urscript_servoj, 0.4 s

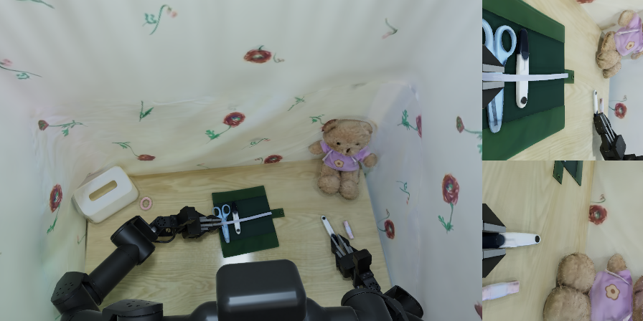R joints 33 -57 29 -97 -38 -30 -12, 282 -303 18, 86 30 -41, 32 -95 0, 17. L joints -20 49 -56 -86 25 -10 -40, 359 96 31, 13 -87 -47, -99 -15 0, 10. Camera 9 30 1366, 40 -2 -92, -5 -100 0
servoj([0.5779, -0.9980, 0.5061, -1.6852, -0.6582, -0.5319, -0.2061]) # right
rq_move(213) # right
servoj([-0.3472, 0.8576, -0.9816, -1.4954, 0.4415, -0.1670, -0.6963]) # left
rq_move(232) # left

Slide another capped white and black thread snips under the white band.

servoj([0.6041, -1.0339, 0.4996, -1.7459, -0.6611, -0.5185, -0.2464]) # right
rq_move(255) # right
rq_move(255) # left
